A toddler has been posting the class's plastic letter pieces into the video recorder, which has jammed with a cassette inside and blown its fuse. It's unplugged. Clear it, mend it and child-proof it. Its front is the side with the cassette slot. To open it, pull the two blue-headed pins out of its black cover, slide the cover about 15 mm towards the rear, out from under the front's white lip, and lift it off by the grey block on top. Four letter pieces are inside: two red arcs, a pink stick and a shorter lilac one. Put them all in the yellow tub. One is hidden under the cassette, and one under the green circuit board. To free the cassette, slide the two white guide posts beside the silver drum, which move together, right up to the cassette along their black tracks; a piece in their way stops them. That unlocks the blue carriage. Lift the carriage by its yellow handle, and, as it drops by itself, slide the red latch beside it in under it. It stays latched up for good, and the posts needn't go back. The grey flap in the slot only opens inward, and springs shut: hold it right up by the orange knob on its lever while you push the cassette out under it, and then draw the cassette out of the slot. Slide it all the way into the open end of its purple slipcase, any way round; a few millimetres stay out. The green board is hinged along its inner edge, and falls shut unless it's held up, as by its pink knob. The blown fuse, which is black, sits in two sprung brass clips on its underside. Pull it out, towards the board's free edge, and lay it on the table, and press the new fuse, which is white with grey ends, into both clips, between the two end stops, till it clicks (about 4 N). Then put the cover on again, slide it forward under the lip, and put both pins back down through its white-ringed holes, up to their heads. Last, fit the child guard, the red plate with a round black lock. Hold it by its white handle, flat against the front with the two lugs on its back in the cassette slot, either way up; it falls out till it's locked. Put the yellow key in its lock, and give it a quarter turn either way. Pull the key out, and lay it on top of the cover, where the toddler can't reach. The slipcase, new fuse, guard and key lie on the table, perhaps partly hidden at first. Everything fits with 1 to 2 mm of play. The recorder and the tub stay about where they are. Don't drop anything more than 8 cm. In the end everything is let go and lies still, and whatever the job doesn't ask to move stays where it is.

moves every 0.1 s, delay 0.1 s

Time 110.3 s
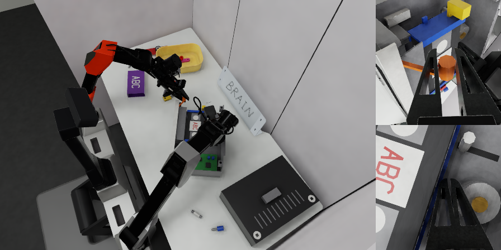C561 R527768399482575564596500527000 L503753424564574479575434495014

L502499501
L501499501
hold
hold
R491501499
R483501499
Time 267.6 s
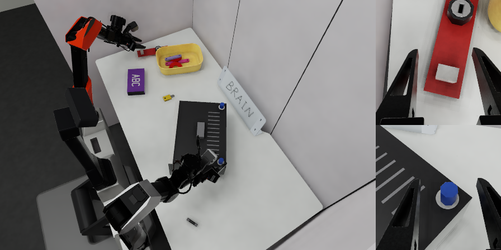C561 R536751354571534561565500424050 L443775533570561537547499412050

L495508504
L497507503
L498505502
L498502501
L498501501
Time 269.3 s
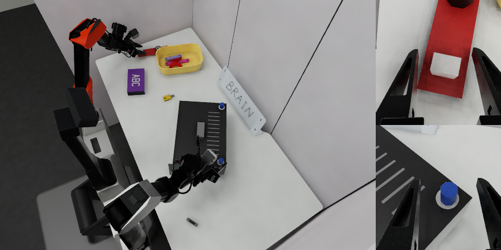C561 R536751354571534561565500424050 L443785531571560536545501411050

L506501485499510500500
L505500487499508500500
L504499490500506500500
L502498498500503500500
L500499503
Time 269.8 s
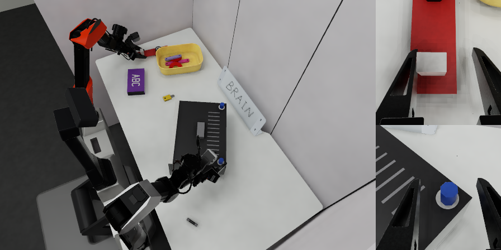C561 R536751354571534561565500424050 L444786526575561526533500406050

L499498506
L498499507
L497500507
L498501505
hold
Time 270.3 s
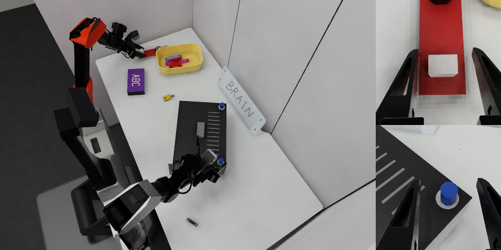C561 R536751354571534561565500424050 L444785528575561526532500405050

hold
hold
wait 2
L500499500500500500492
L500499499500500500492
L500499500500500500484
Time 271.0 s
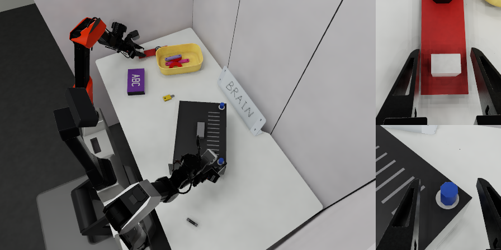C561 R536751354571534561565500424050 L443786528575561526532500405045

L500499500500500500484
L500500500500500500484
L500500500500500500484
L500500500500500500485
L500500500500500500486
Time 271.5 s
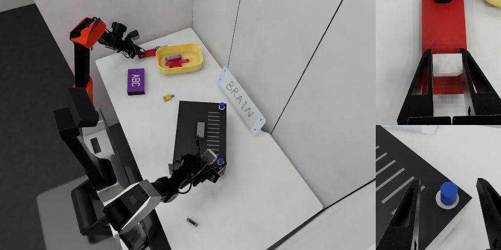C561 R536751354571534561565500424050 L443786528575561526532500405024

L500500500500500500492
L501486500500492500492
L502472500500484500492
L503453496505491498490
L506438492510503494490
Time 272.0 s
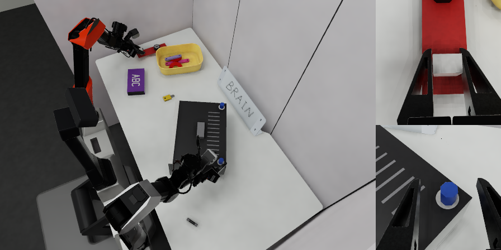C561 R536751354571534561565500424050 L442782528570563533545497411024

L505442491514509492490
L503453489516511491490
L502468484515512491490
L502477481514513492490
L503482476513514492490
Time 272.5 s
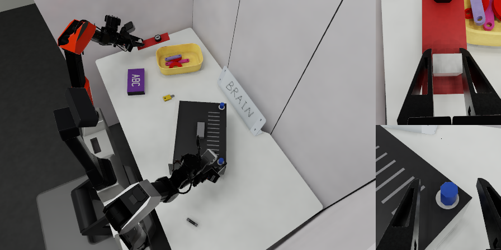C561 R536751354571534561565500424050 L445763522583546531529512405024

L504485474512513492490
L505488471512514493490
L507490468512515494490
L508491466512516494490
L509492464512516493490
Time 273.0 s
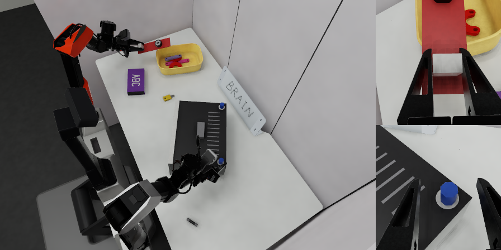C561 R536751354571534561565500424050 L448758509594531516506530405024

L509494463511516494490
L509496462511516495490
L510496461511517494490
L511496461511517494490
L511498461510517494490
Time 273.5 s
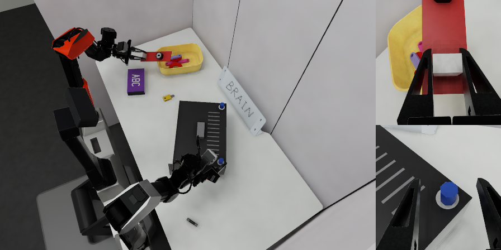C561 R536751354571534561565500424050 L452755493598521496486547413024

L511498460510517494490
L507499476506510497490
L508500476506510497490
L510499469509514495490
L508501475505511497490
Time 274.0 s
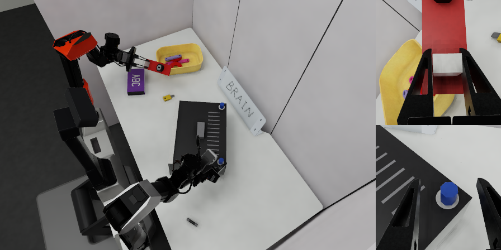C561 R536751354571534561565500424050 L457754477595515474471563428024

L508502475505510497490
L510501468509514495490
L512502461510517494490
L513503461509517494490
L508503475505511496490
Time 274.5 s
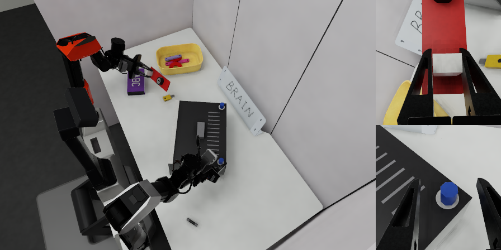C561 R536751354571534561565500424050 L462754462589512455463576447024

L508503475505510496490
L511503469508513494490
L508503475505510496490
L508504474505510496490
L510504469508512493490
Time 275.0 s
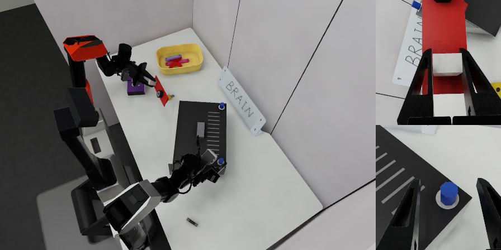C561 R536751354571534561565500424050 L466755450580511441461585463024

L509504474505510495490
L509505474505510496490
L511506468508512493490
L509504472505510495490
L508506472505509495490
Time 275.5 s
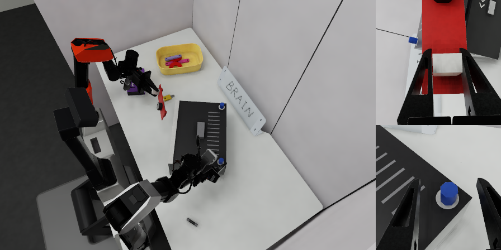C561 R536751354571534561565500424050 L470757436569511429466592481024

L510506468507510492490
L508506471505510493490
L508508472504509494490
L508509472505508494490
L508509472505508494490
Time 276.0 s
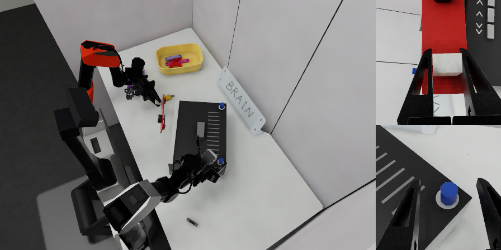C561 R536751354571534561565500424050 L474759423560510420477597495024

L506508479503506496490
L506510488501503498490
L507511493
L507512496501501500490
L505511496
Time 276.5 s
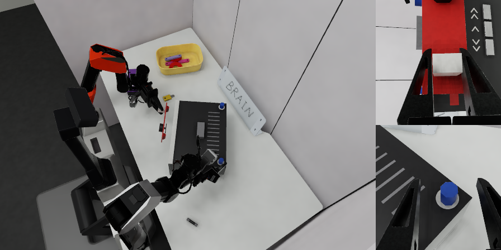C561 R536751354571534561565500424050 L477763416555510417482598500024

L505509497
L504508497
L505507497
L504507497500501499490
L503505497
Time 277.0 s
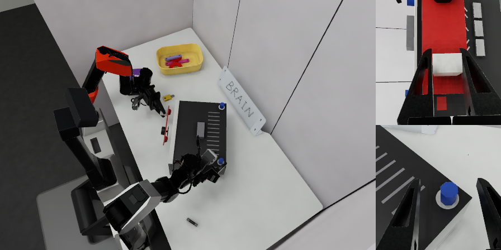C561 R536751354571534561565500424050 L479767415554511417482598501024

L502503498
hold
hold
hold
hold
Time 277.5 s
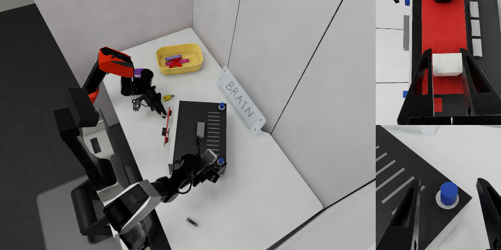C561 R536751354571534561565500424050 L479768415554511417482598501024

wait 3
R490499503494496495460
R480499506488493491460
R473498508487491489464
R472498507487491489483
R472499506488491489500
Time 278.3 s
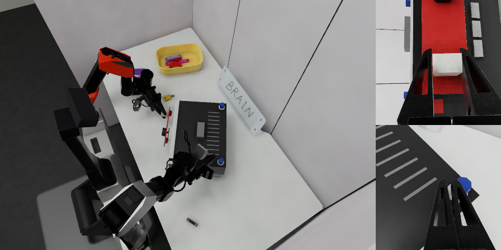C561 R529750356570535562570480432001 L479768415554511416483598501024

R472498507488491488500
R472498507488491488500
R471498507489491488500
R471498507489491487500
R471499507489490487500
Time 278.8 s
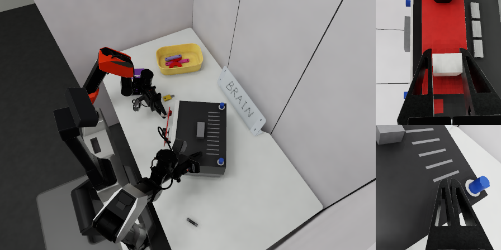C561 R516749359569534564571451450000 L479768415554511416483598501024

R471500508490490487500
R471500507490490487500
R470501508490490487500
R471501508490490487500
R471503508490490487500
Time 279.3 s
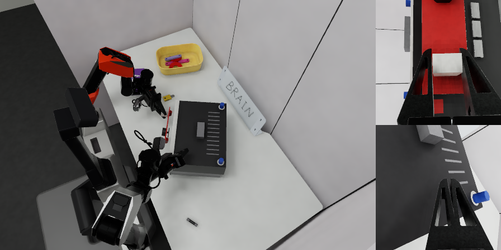C561 R503749363566531569562426473000 L479768415554511416483598501024

R472504508490491487500
R474506508489491487500
R475508508488490487500
R478510508488490487500
R480511508488491487500
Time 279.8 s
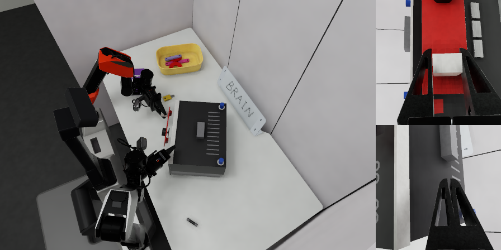C561 R491750366562528574544410497000 L479768415554511416483598501024

R483513507488492487500
R484515508487491487500
R487517507486492488500
R490518507486492488500
R492518507486492488500
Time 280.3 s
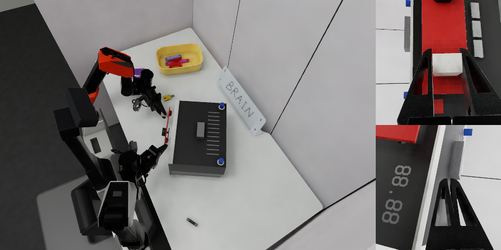C561 R484754369558529576523405519000 L479768415554511416483598501024

R494520506486493488500
R496520505487493489500 L501499502
R498519504488494492500 L503498503500500499490
R501516503490496493500 L503498503
R502512502492497494500 L502498502500500498490
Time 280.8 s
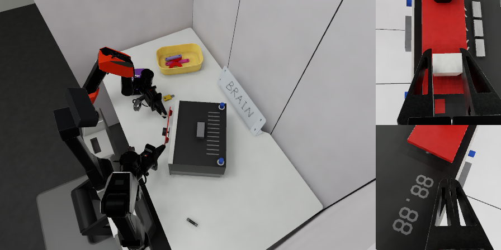C561 R481761372554534577498409542000 L480768415554510416483599501024

R501512501493497496500 L502499502
R501511501494497496500 L502500502
R501510501494498495500 L502501502
R501511501493498495500 L502501502499500499490
R500508500495498498500 L501501502
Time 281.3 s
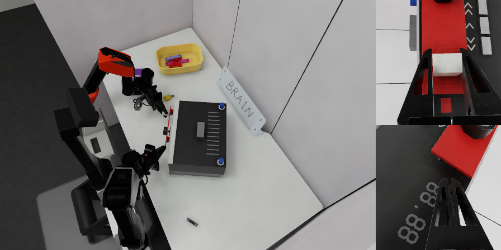C561 R481766373553537576488415551000 L481766415554509416486599501024

R501504499 L500503502
R501502499 L499503502
L499502501
L500502501
L500502501
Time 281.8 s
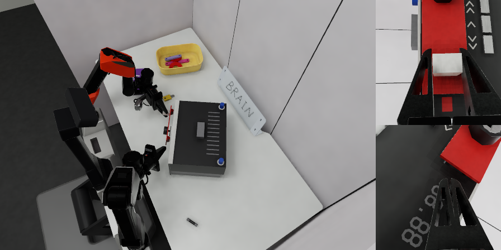C561 R481767374553539575487416553000 L481766415554508416487599501024

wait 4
L501501498
L502502497
L502501497
L501501498
hold
hold
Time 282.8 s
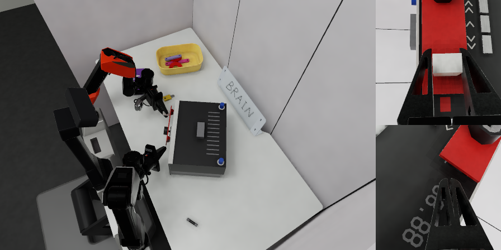C561 R481767373553539575487416553000 L482767415554508416487599501024

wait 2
L503500499
L505500499
L506500500
L505500500
L506500500
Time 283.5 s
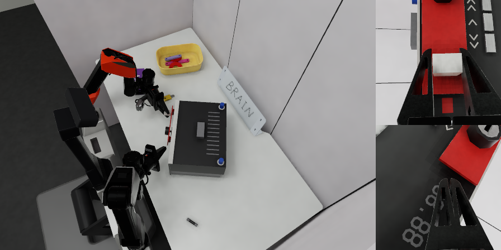C561 R481767373553539575487416553000 L483767415554508416487599501024

L508500499
L506500499
L503500500
L502500500
L502500500
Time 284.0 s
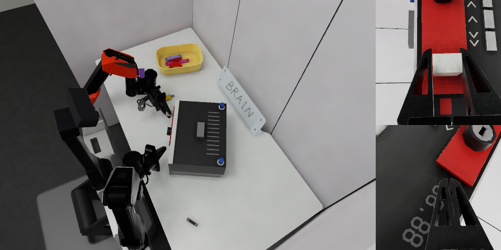C561 R481767373553539575487416553000 L485767415554508416486599501024

L502499500
L502499500
L502499500
L502499500
hold
L502499500
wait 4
R501501510
R502502519
R503502517
R503503514
R502503514
R502502514
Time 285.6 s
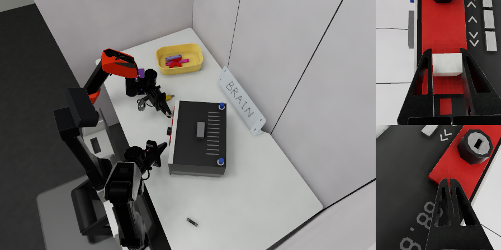C561 R482768379553539575487416553000 L485767415554508416486599501024

R502502510
R504501506
R506501504
R507500503
R507500502
